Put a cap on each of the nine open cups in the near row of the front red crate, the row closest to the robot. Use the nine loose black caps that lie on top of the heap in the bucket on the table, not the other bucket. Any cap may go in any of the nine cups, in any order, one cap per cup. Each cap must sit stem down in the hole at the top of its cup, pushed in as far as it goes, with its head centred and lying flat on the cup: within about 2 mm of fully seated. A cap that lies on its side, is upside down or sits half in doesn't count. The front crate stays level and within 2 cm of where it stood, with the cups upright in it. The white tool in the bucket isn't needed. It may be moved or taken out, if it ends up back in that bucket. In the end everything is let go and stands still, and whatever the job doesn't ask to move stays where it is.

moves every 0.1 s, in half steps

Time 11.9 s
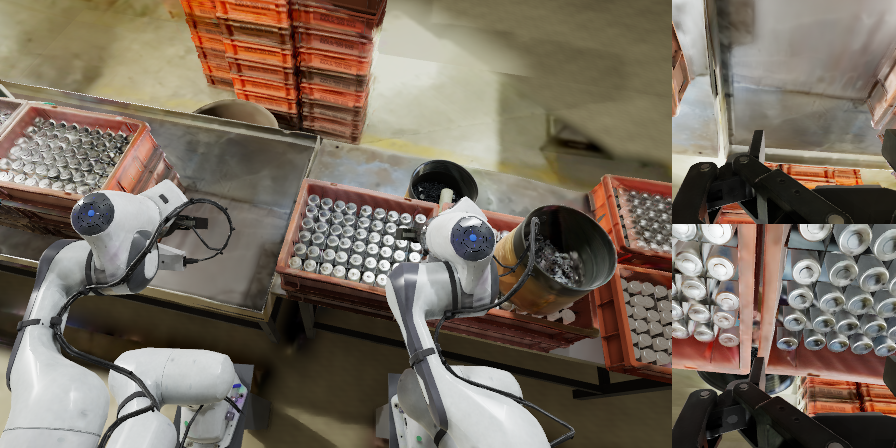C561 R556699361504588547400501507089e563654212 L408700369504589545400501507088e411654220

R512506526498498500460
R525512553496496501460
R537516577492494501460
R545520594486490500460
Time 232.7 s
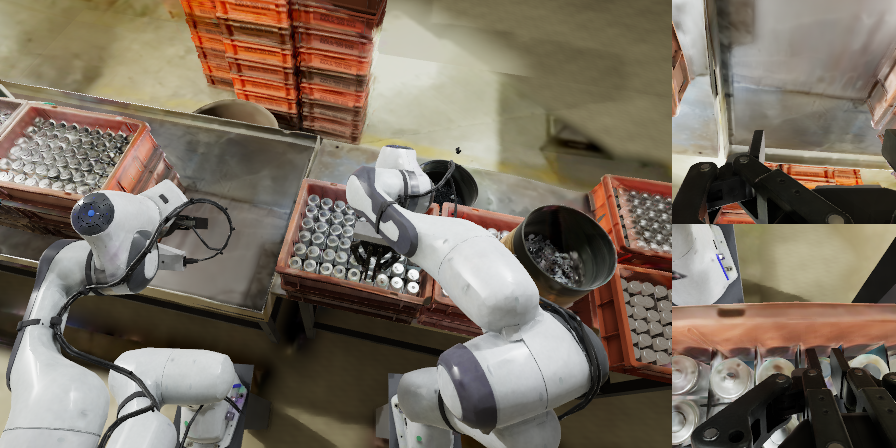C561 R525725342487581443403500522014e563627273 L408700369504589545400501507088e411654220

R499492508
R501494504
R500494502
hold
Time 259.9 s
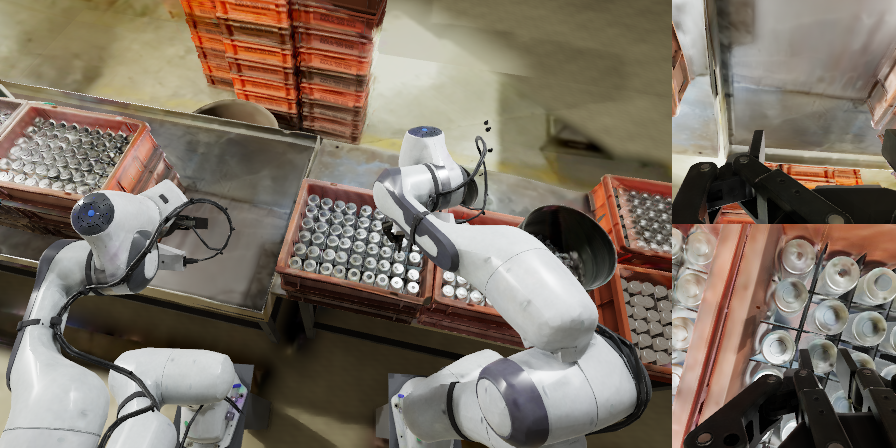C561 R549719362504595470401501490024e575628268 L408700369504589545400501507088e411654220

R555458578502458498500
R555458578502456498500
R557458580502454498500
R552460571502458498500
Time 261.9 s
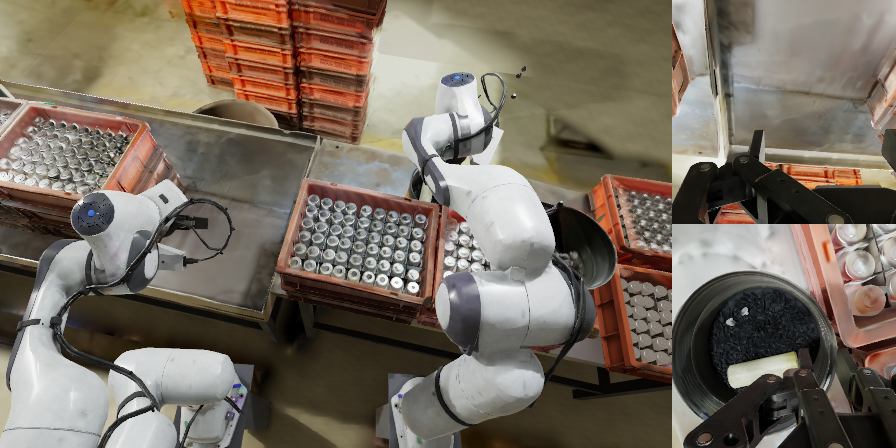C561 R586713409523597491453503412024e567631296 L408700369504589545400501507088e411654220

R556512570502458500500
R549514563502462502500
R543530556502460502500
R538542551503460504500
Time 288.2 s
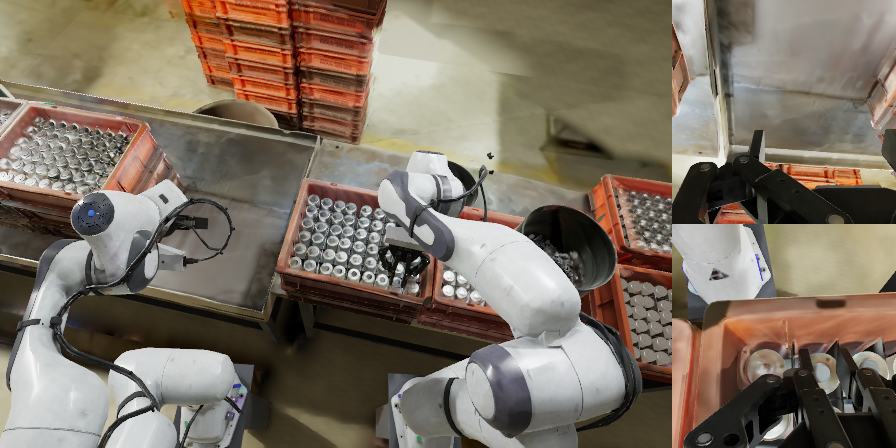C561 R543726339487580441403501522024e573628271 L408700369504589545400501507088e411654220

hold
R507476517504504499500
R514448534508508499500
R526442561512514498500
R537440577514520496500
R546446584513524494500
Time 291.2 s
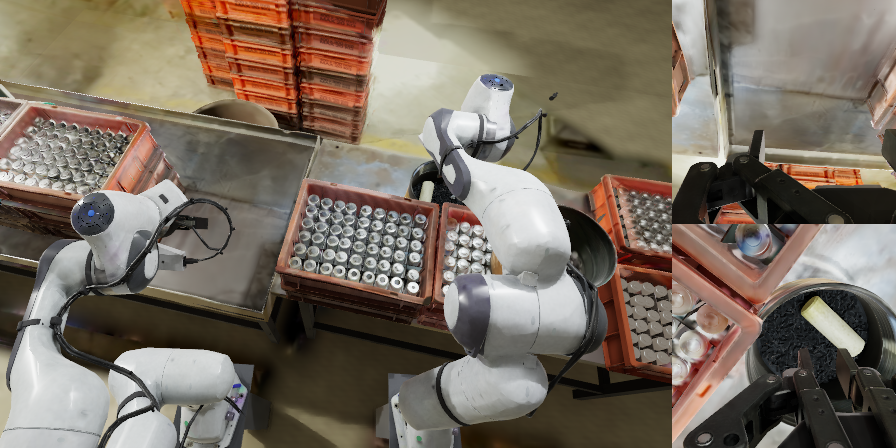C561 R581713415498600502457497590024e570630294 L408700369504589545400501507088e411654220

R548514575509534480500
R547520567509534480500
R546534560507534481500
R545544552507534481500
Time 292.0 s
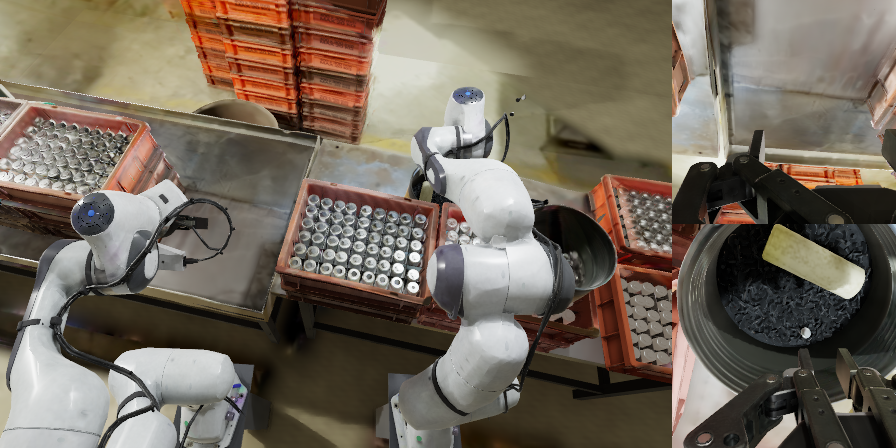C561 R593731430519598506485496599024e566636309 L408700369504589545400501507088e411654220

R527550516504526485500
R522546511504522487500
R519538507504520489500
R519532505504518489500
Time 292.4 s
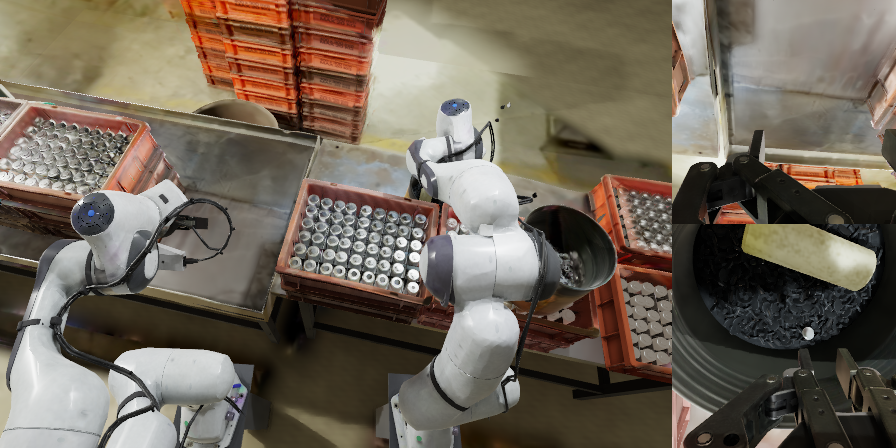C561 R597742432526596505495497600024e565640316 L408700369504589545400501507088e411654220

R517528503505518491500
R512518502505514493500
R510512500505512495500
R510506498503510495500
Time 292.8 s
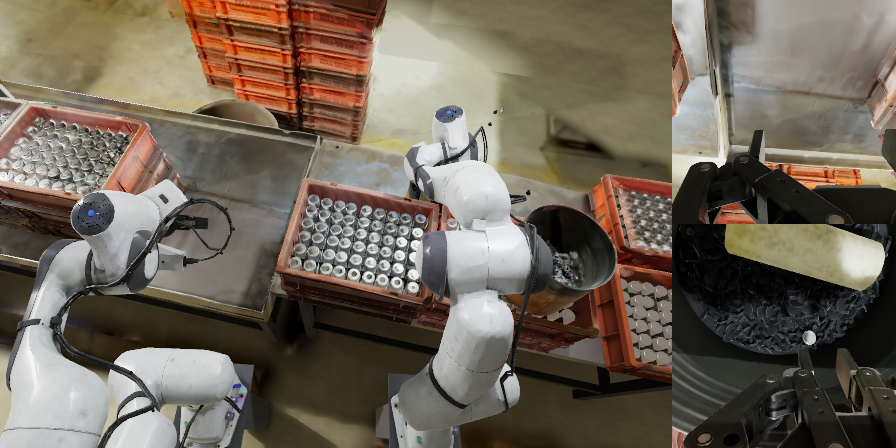C561 R598747433529596504499496600024e564642319 L408700369504589545400501507088e411654220

R510504496504508497500
R508504497504508497500
R508504499504508497500
R508504499504508497500
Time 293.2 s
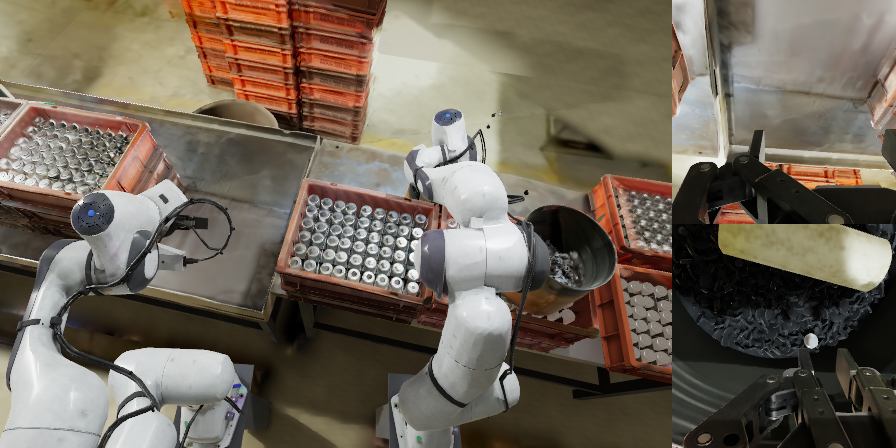C561 R599750433530595504500496600024e564643320 L408700369504589545400501507088e411654220

R508502499504508497500
R508496499504506497500
R506490497504506497500
R504486497504506497500
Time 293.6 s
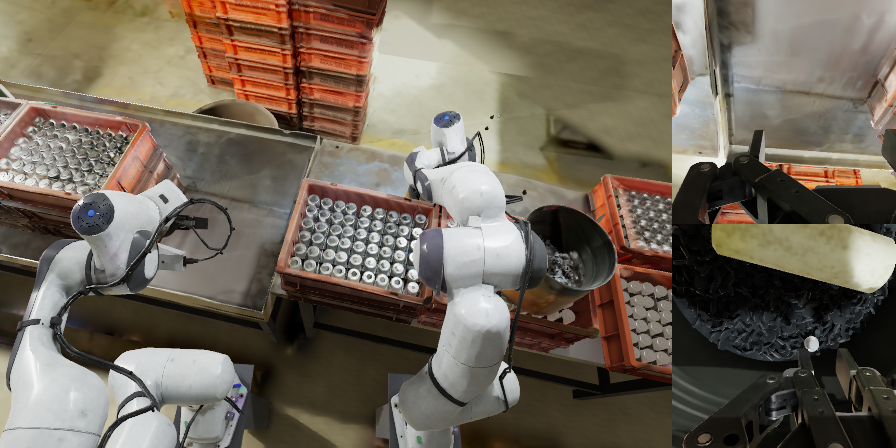C561 R600752433530595503501496600024e564644321 L408700369504589545400501507088e411654220

R503484495504506499500
R501484496504506499500
R501484496504506499500
R501486496
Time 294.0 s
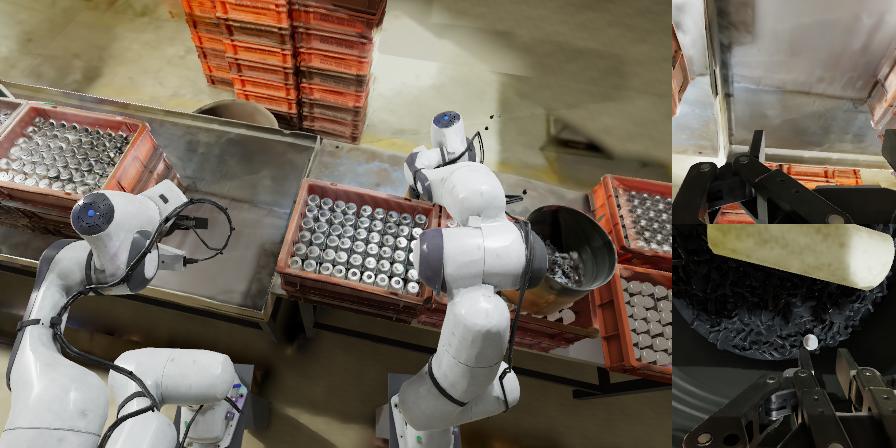C561 R600752433531595504503495600024e564644321 L408700369504589545400501507088e411654220

R499486494
R499488494
R499490494
R499496492
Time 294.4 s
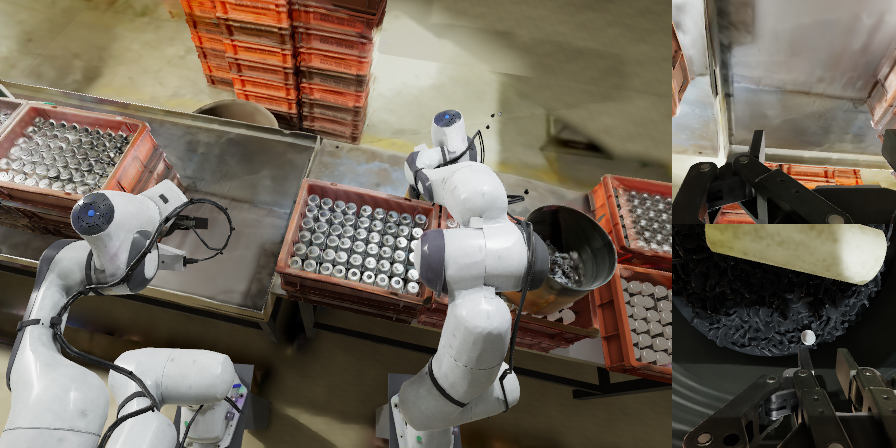C561 R600750433531595505504494600024e564643320 L408700369504589545400501507088e411654220

R499500492
R499502494
hold
hold
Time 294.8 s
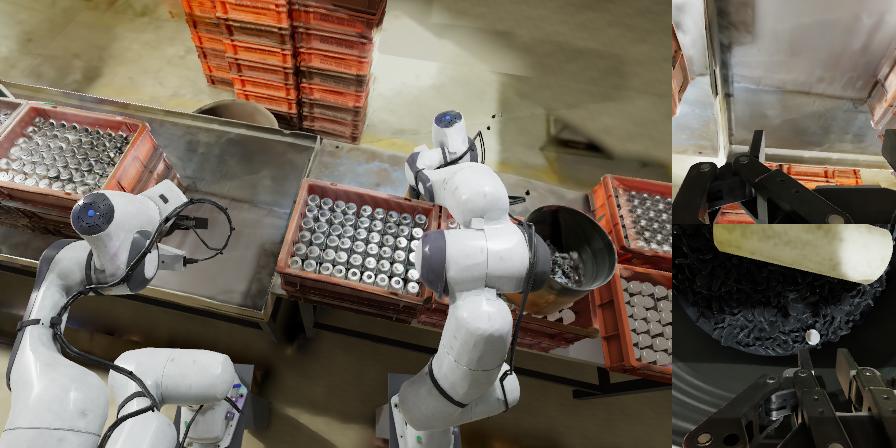C561 R600750432531595504504494600024e564643320 L408700369504589545400501507088e411654220

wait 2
R509522507499500496500
R518540509499500494500
R522550513499500492500
R525558516499500492500
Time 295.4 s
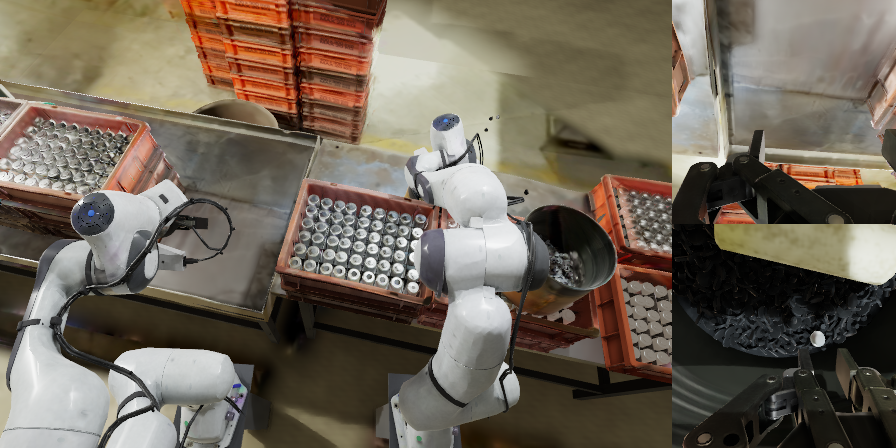C561 R601753432533594503503495600024e564643321 L408700369504589545400501507088e411654220

R527556518501500494500
R527550518
R525540516501500496500
R520528513
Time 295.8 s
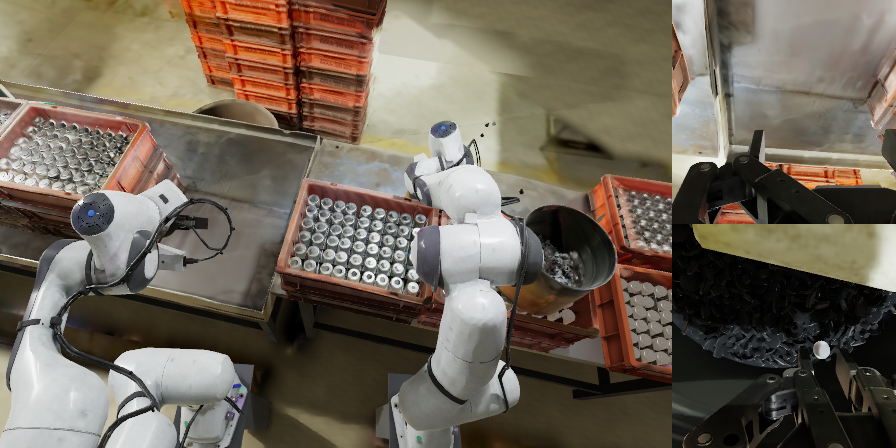C561 R604759432535594503503496600024e563646324 L408700369504589545400501507088e411654220

R518524511
R516524512
R516526512
R516526510
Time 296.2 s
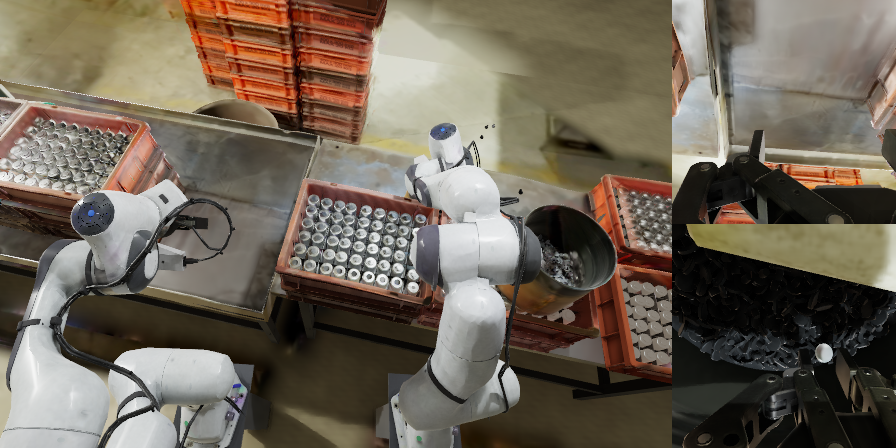C561 R604761432535594503503496600024e563646324 L408700369504589545400501507088e411654220

R516526510
R516522510
R514520510
R514516512
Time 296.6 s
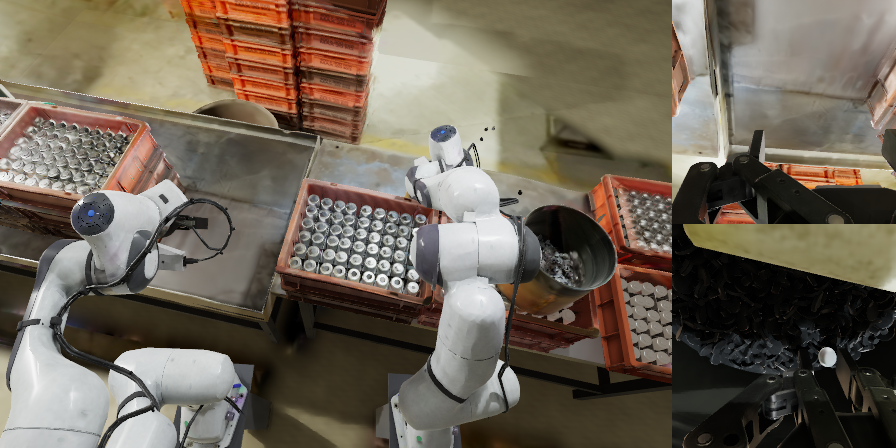C561 R605763432535594503503496600024e564647325 L408700369504589545400501507088e411654220

R512514512
R512514512
R512514512
R512512510
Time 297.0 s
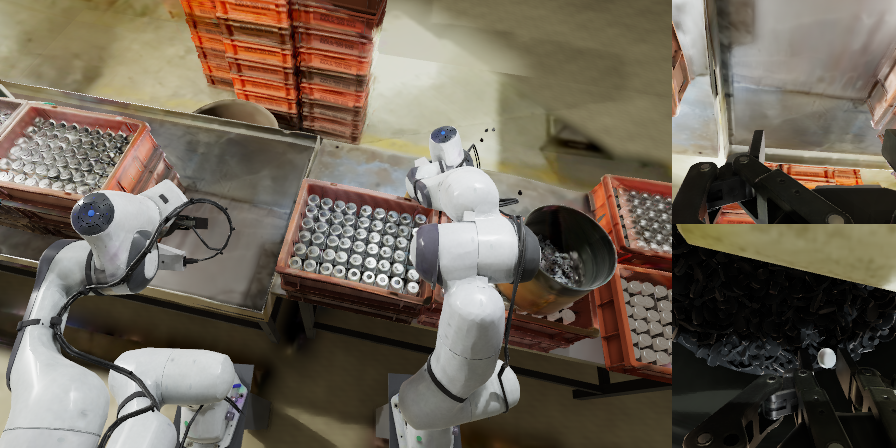C561 R605764432535594503503495600024e564647325 L408700369504589545400501507088e411654220

R509508509
R506504509
R501500508
R501500506
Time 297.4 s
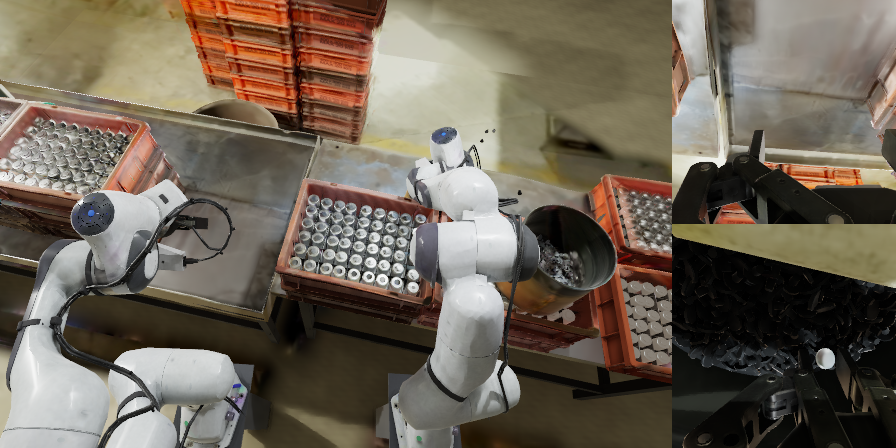C561 R606764433536593504503495600025e564648326 L408700369504589545400501507088e411654220

R501500504
hold
hold
hold
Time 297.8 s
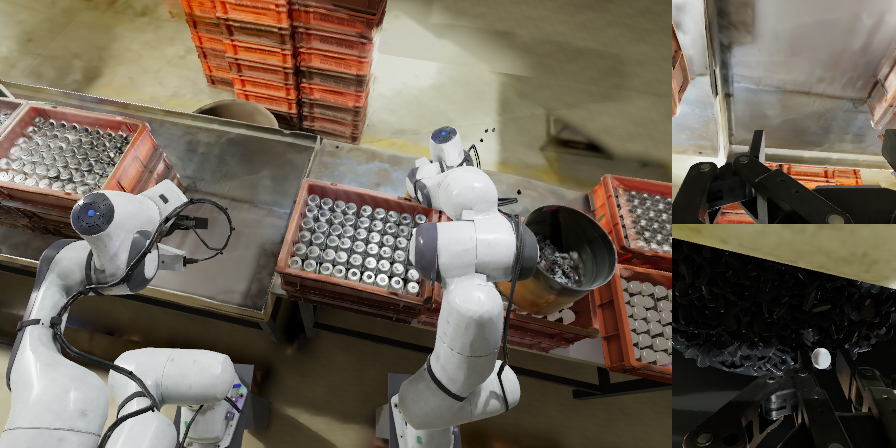C561 R606764433536593504503494600025e564648327 L408700369504589545400501507088e411654220

hold
hold
R498500498500502500476
R498500498500502500476
R498500498500500500477
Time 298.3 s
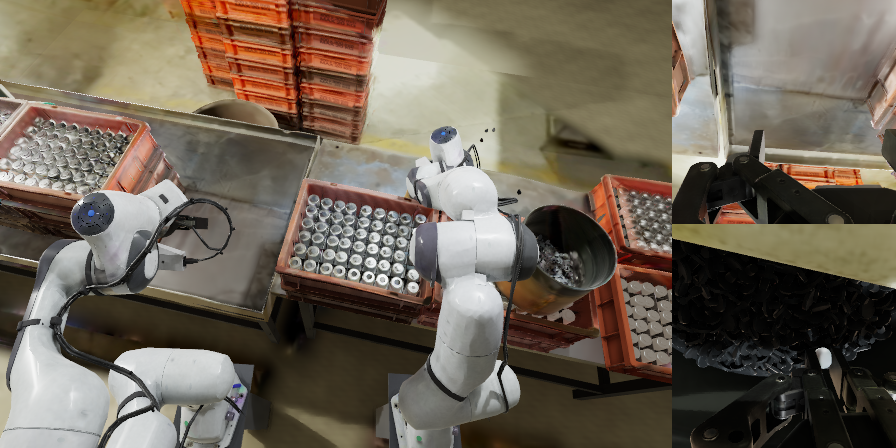C561 R606764433536593504504494600014e564648327 L408700369504589545400501507088e411654220

R498500498500500500486
R498500498500500500486
R498500498500500500486
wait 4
R498490498
R498480498
R480472489499510508490
R465468481500516514490
R461468482501516516490
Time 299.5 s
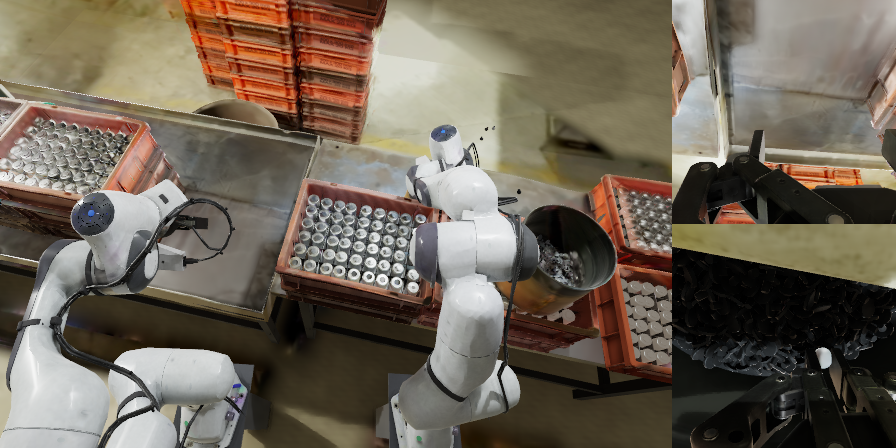C561 R605763432535594502508495600014e564648326 L408700369504589545400501507088e411654220

R454474481503516518490
R456480479503516518490
R458488478503516518490
R460492476503514518490
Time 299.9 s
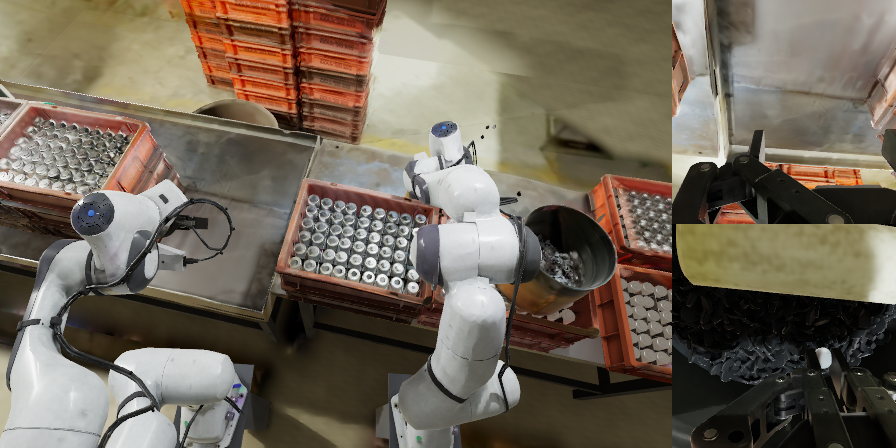C561 R601762431530595501516494599014e564647325 L408700369504589545400501507088e411654220

R468492479502508514490
R474496478502506512490
R478500477502504510490
R480504477502502510490
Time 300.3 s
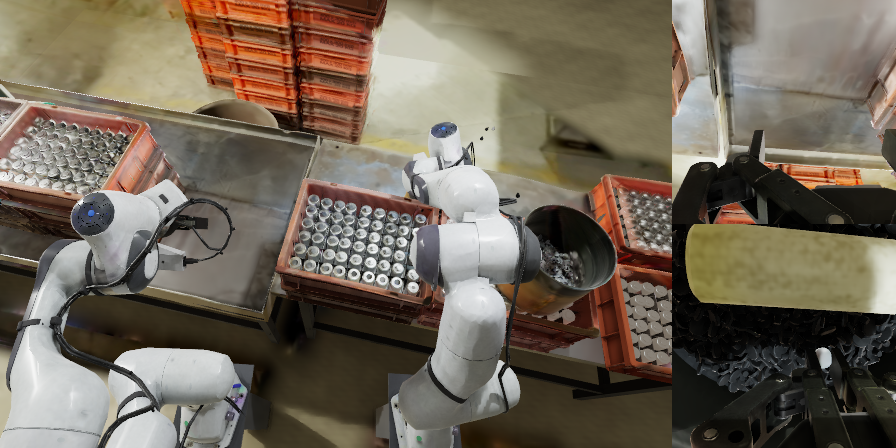C561 R599763430529596500518495598014e563647325 L408700369504589545400501507088e411654220

R481504481502502510490
R483504482504502510490
R484500488504502510490
R484496490504502510490
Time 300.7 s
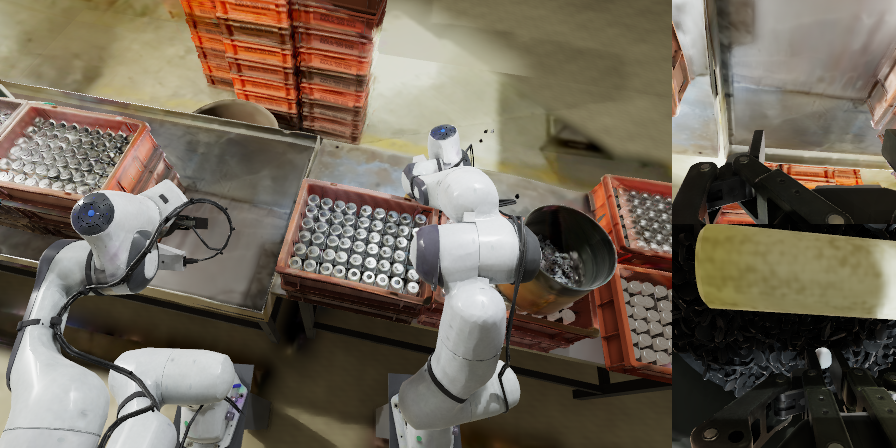C561 R599764429528596499518496598014e563646325 L408700369504589545400501507088e411654220

R484496490504500510490
R484496490504500510490
R484496490504500510490
R484496490504500510490
R486496490503500508490
R491496491
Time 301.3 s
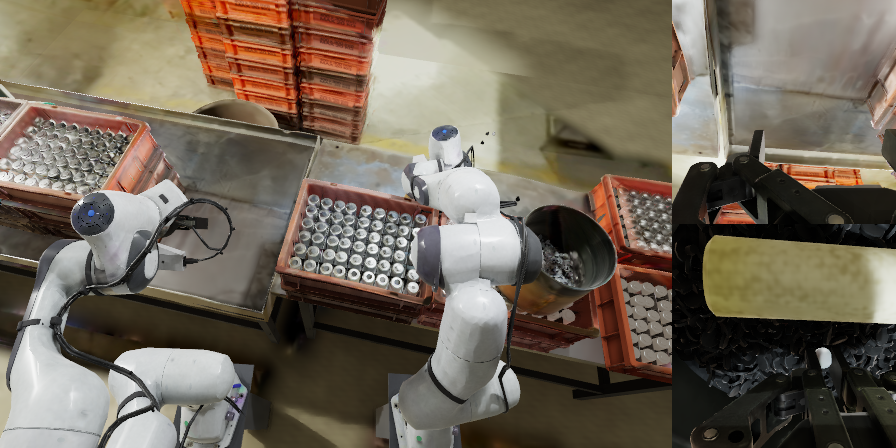C561 R597764428526597500520495598014e564646324 L408700369504589545400501507088e411654220

R495496495
R500496498
R502496502
R505496503
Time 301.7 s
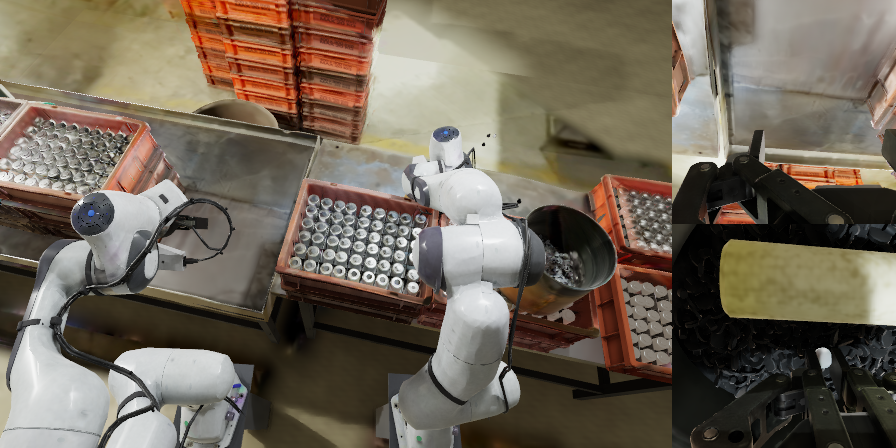C561 R597764427524597500519495598014e564645323 L408700369504589545400501507088e411654220

R503498504
R503500504
R501500504
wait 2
R503500504
R503500504
R503502504
R501504504
R501504504500500498518
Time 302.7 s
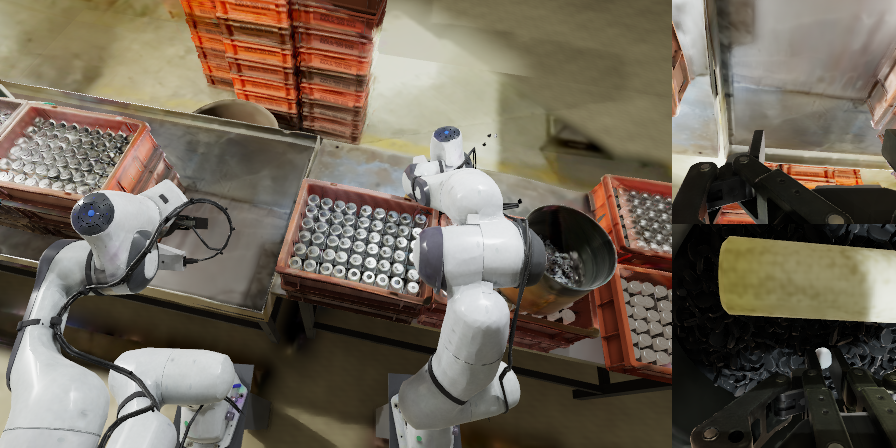C561 R597764427524597501519495598014e564645323 L408700369504589545400501507088e411654220

R501504504500500498518
R501504504500500498518
R503504504500500498510
R503504504
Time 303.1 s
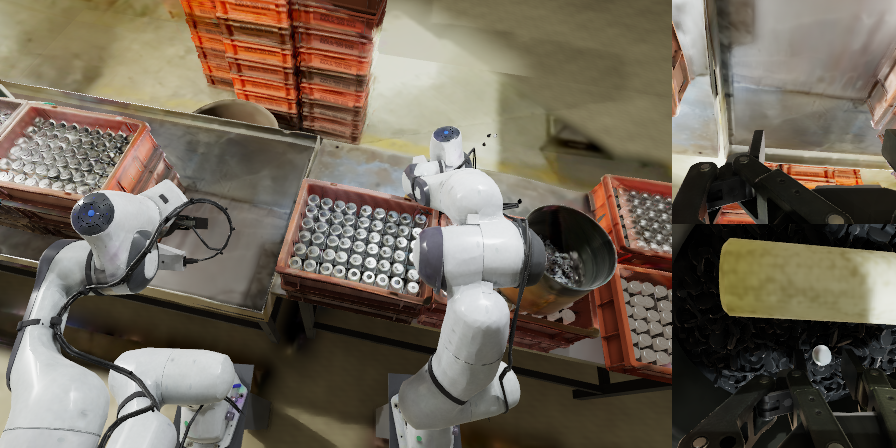C561 R597764427524597501519495598032e564645323 L408700369504589545400501507088e411654220

R503504504
R503504504
R503504504
R503504504
R503504504
R503502504
R502490502
R502478502500502500500
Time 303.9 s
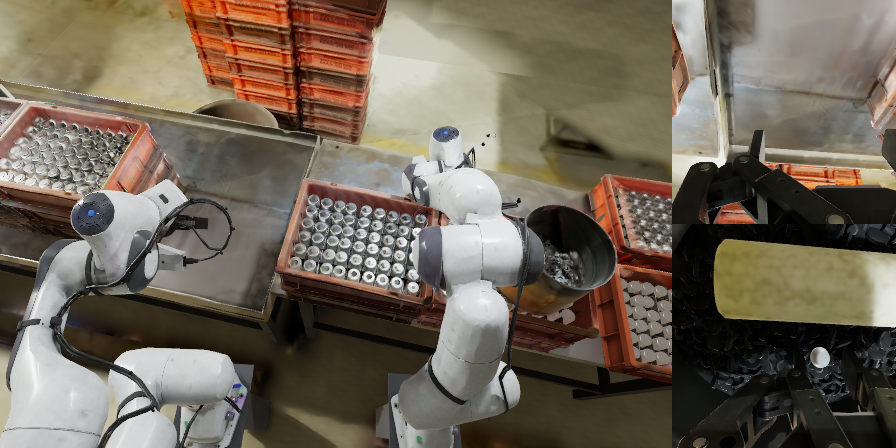C561 R597764428525597501519494598032e564645323 L408700369504589545400501507088e411654220

R498476500499518504500
R495476495497532507500
R491480495496544511500
R488484500496550515500
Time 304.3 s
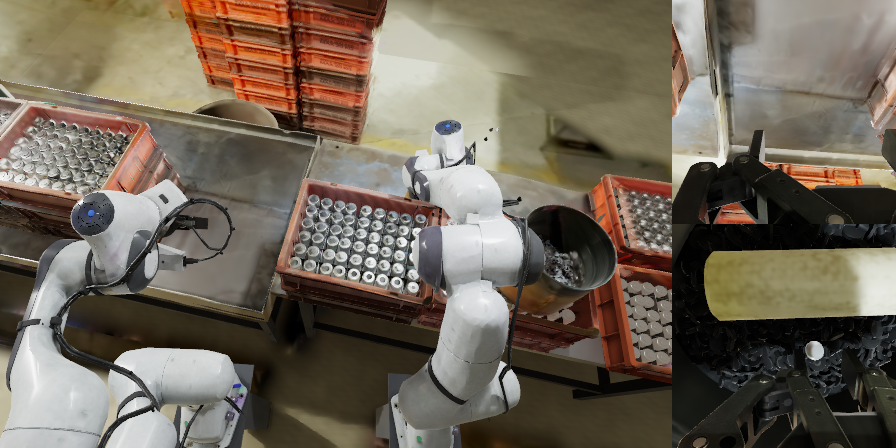C561 R596761428522598497532496595032e564646323 L408700369504589545400501507088e411654220

R488496504496552515500
R491504506498552514500
R492514503498538511500
R494518499497526507500
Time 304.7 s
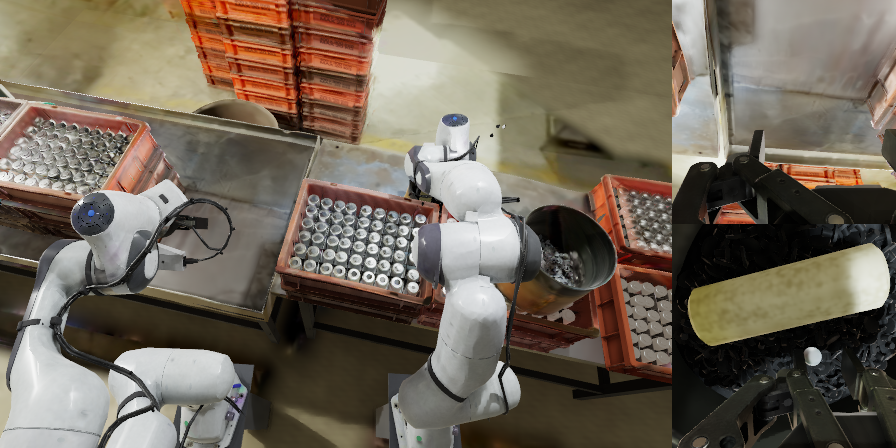C561 R595761429516599493551498586032e564647326 L408700369504589545400501507088e411654220

R495520495497516505500
R493514493499510504500
R493510493499508504500
R493508493499508504500
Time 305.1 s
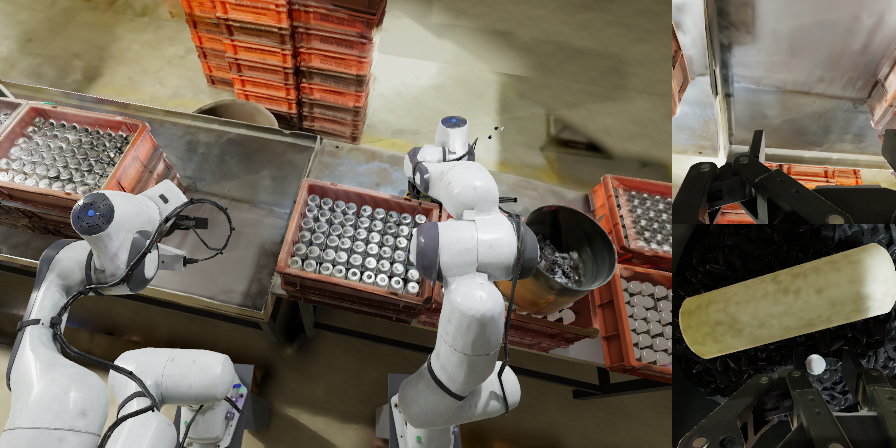C561 R595764429516598492553499584032e564649327 L408700369504589545400501507088e411654220

R493504495501506506500
R493502495501506506500
R493502495501506504500
R495500495501506504500
R493500495501506504500
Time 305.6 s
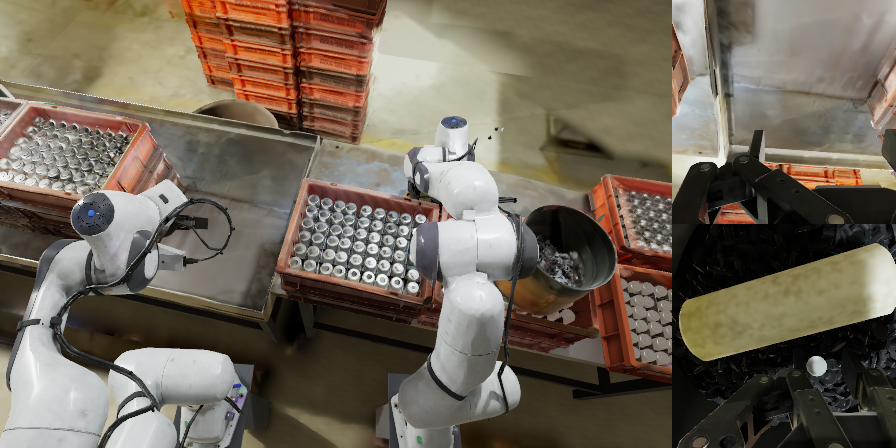C561 R595764429515598491554499584032e564649327 L408700369504589545400501507088e411654220

R493500495501506504500
R495500495
R497500496
R499500496
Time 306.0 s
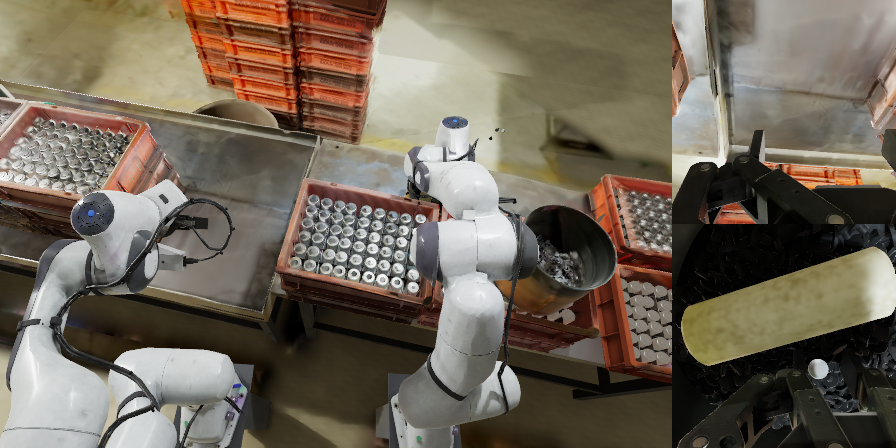C561 R594765429514599492556499583032e564649327 L408700369504589545400501507088e411654220

R499500496
R499500496
R499500496
R499500496
R499500496
R499500496
R499498496
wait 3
R500498498500500500468
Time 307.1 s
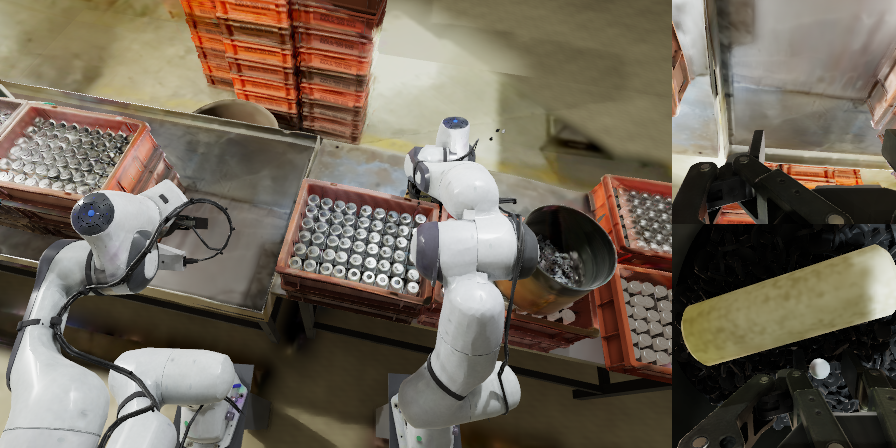C561 R595765429513599491556500583032e564649327 L408700369504589545400501507088e411654220

R500498498500500500468
R500498498500500500469
R500498498500500500484
R500498498500500500487
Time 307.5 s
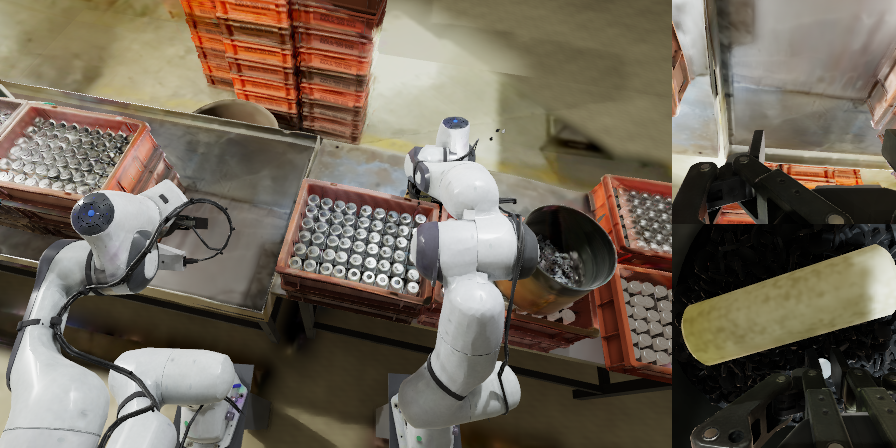C561 R595765429513599491556500583014e564649327 L408700369504589545400501507088e411654220

R500498498500500500487
R500498498500500500487
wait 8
R496472503
R493446505
R485400510500492500490
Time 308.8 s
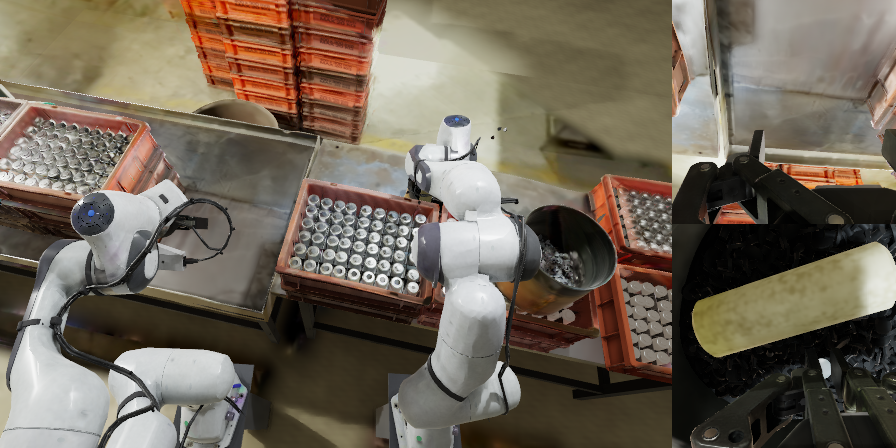C561 R594761428512599491556500583014e565647325 L408700369504589545400501507088e411654220

R482366517500486500490
R481344521500470498490
R485336523501456496490
R489344522501446494490
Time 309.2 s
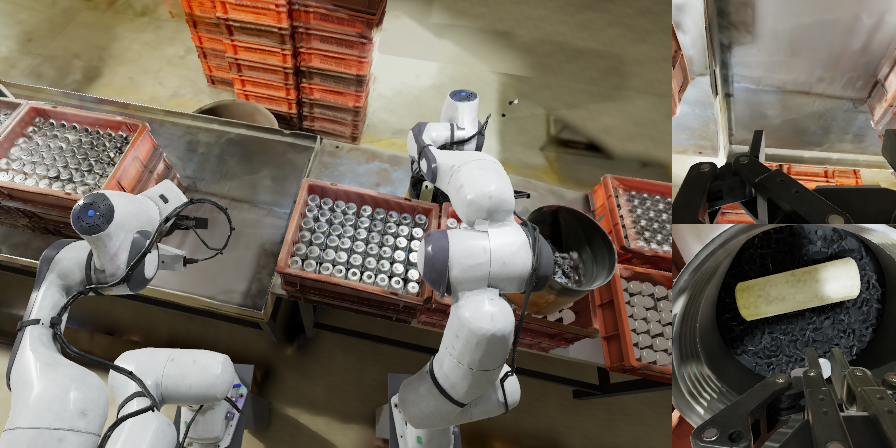C561 R590738430511599493546501589014e565642319 L408700369504589545400501507088e411654220

R491352522501442494490
R491366518499442494490
R492374513499440494490
R490384504499440496490
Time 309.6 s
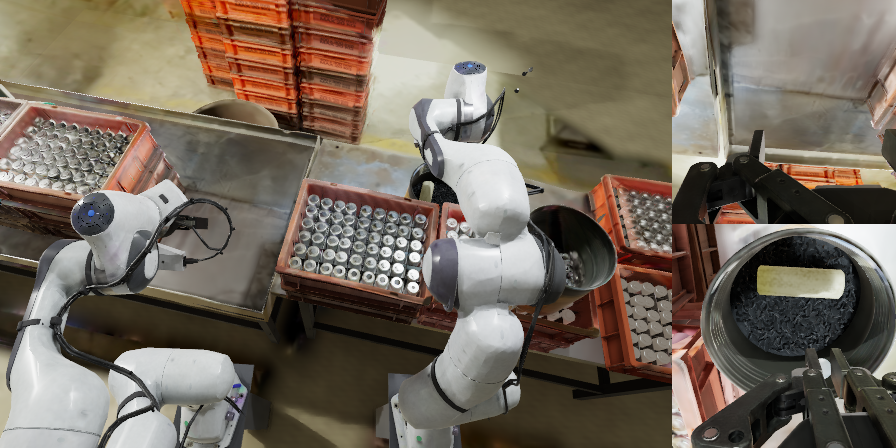C561 R586717430512599498519500598014e566638312 L408700369504589545400501507088e411654220

R489390492500442500490
R485402472501442504490
R481412454501442506490
R478436437500444510490
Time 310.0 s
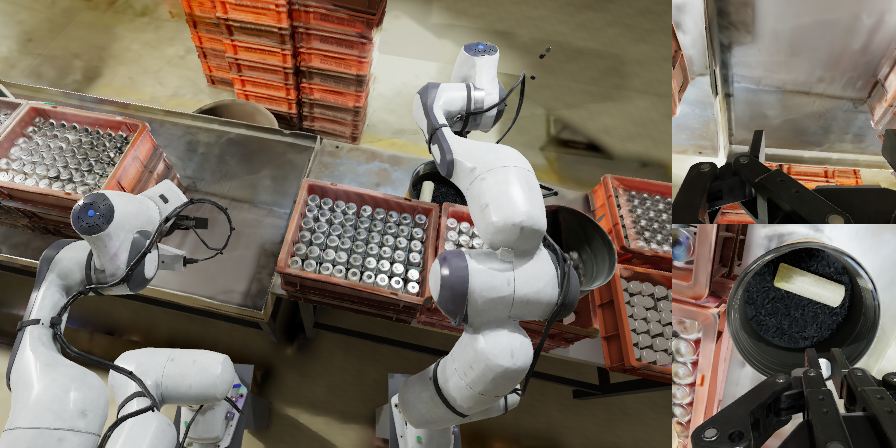C561 R583702425509600501491500600014e567634305 L408700369504589545400501507088e411654220

R474458423498446512490
R478482437498460511490
R475498431498460512490
R472506425496458515490
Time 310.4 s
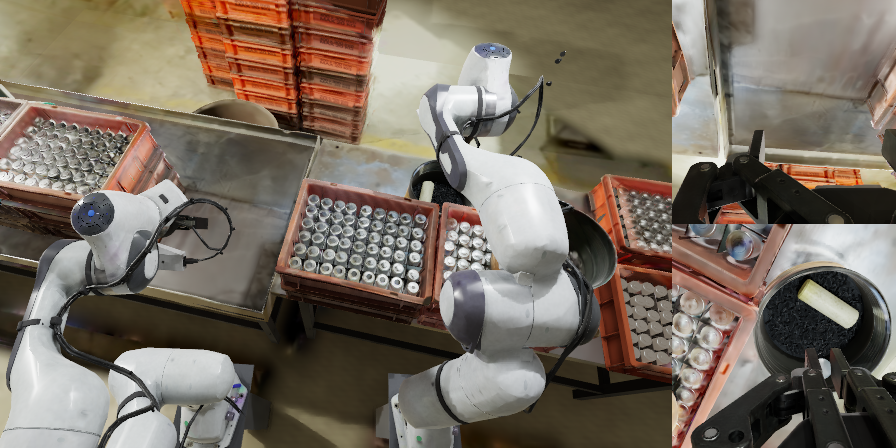C561 R579697415503600500470501595014e569630294 L408700369504589545400501507088e411654220

R476508441498464512490
R475508435498462512490
R472508427496458515490
R477508443498466512490
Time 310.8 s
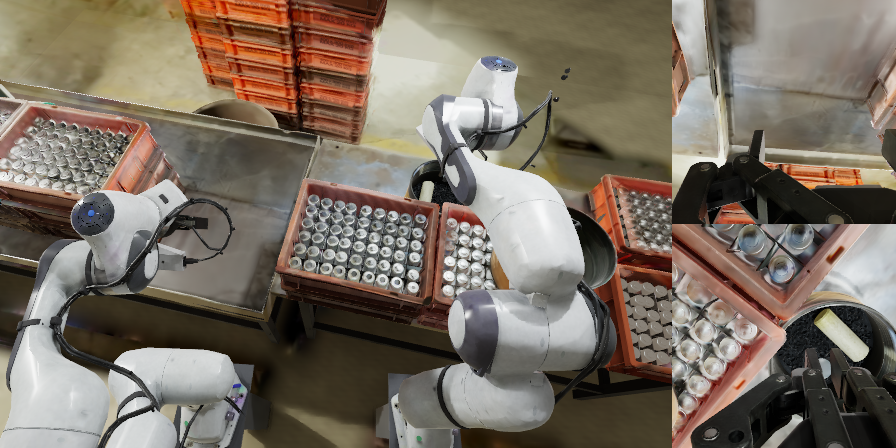C561 R576699404497600497453501588014e570629286 L408700369504589545400501507088e411654220

R476510437496464513490
R473512429496460513490
R477512443496464511490
R474514437496462513490
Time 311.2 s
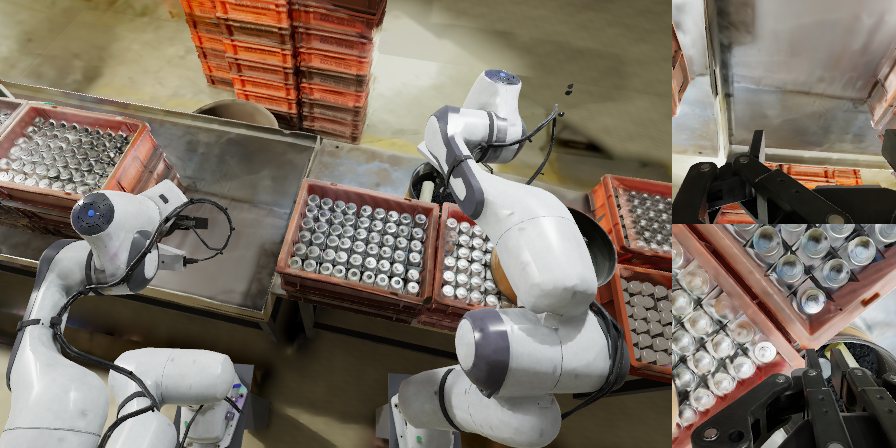C561 R573701394493599492438502578014e571628279 L408700369504589545400501507088e411654220

R471516432494460513490
R473514444496466513490
R472518440494464513490
R469520434494462513490
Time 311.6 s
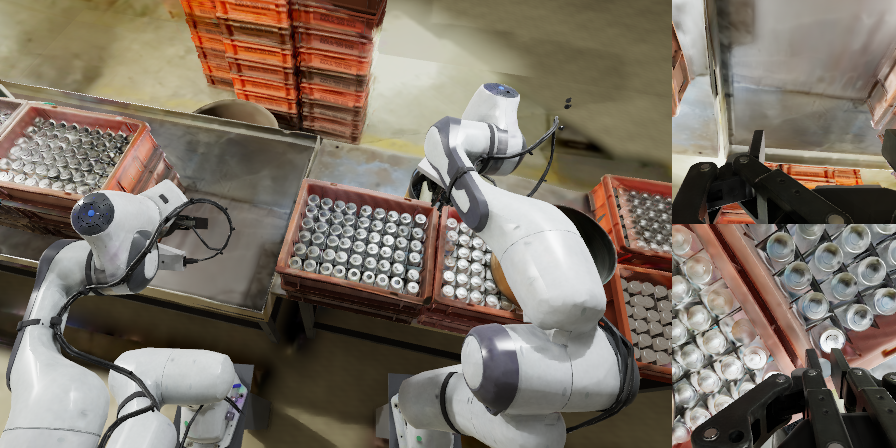C561 R569704383489598485425502566014e572627274 L408700369504589545400501507088e411654220

R475518443494466511490
R474522439494466511490
R471524434492464511490
R474522439492466511490
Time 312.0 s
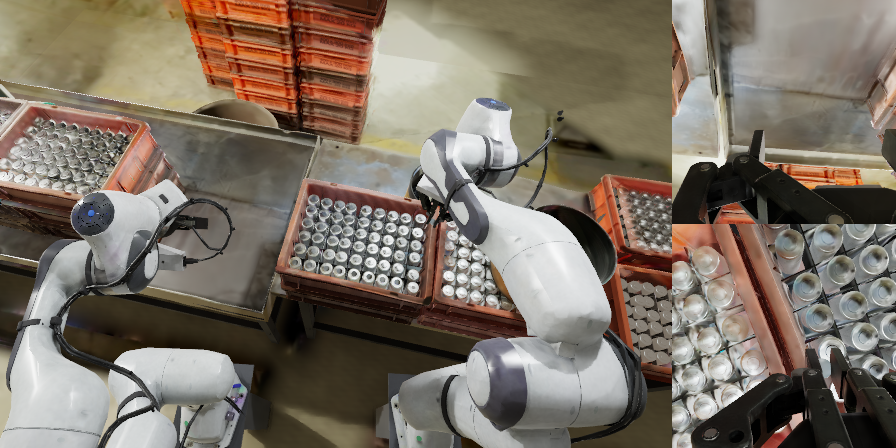C561 R565708373488597477415502552014e573628269 L408700369504589545400501507088e411654220

R471524434492466511490
R471526432491466509490
R471526430491466509490
R470528426491468509490
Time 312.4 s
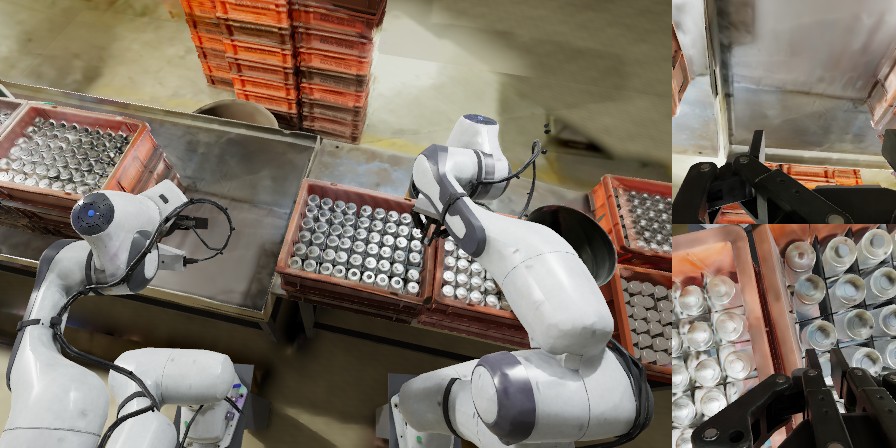C561 R561713361488594468407501538014e574628265 L408700369504589545400501507088e411654220

R472530424491468507490
R471530422493468507490
R479522443497476505490
R482520448497484505490
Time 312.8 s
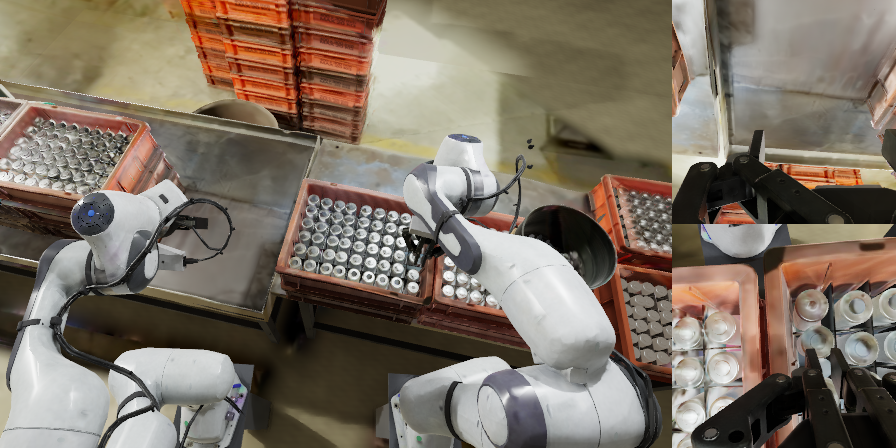C561 R557719349490591460403500525014e576629261 L408700369504589545400501507088e411654220

R487518454498490502490
R487516456498494502490
R486514462499496504490
R488508474
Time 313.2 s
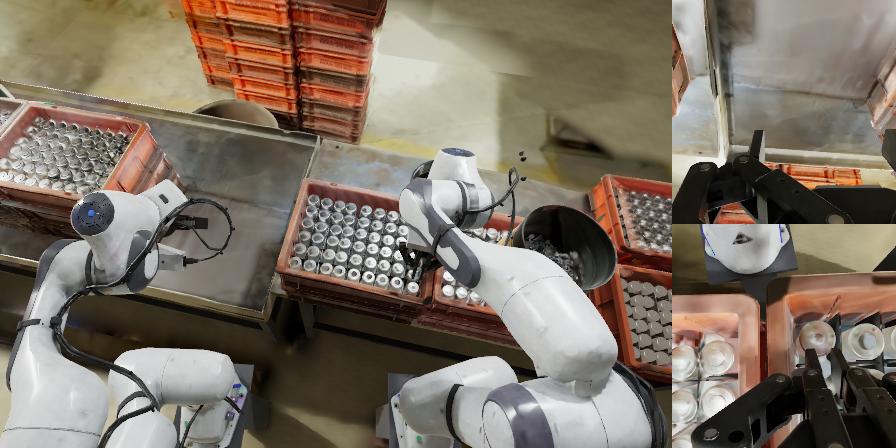C561 R555722342491589456403501523014e577629257 L408700369504589545400501507088e411654220

R489504482
R488502488
R488502490505498503490e495504483
R487502492e494502485
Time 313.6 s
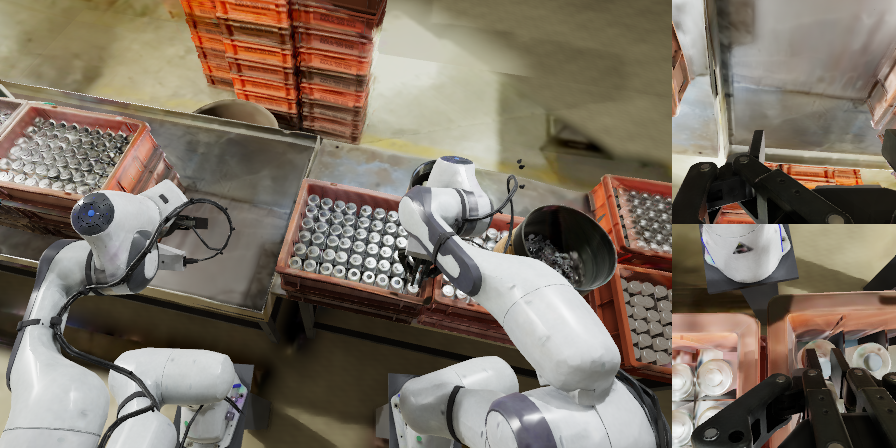C561 R554724337490589455402500522014e578630255 L408700369504589545400501507088e411654220

R489502496504500501490
R493504497
R496502501505502503490
R497500505505502503490
